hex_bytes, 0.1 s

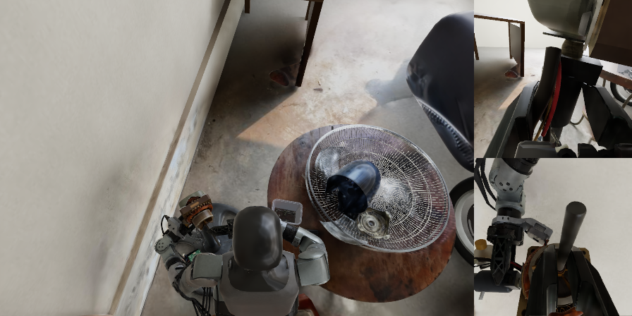R -111 989 232, -99 1 -11, -1 -100 -2, 9. L -177 1082 326, 67 -5 74, 73 -12 -67, 40. Camera 1149, -2 89 46, 100 2 0

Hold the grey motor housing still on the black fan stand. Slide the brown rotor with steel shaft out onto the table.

80D81778D7EB8CA7FAFFF800800800800800800FFF
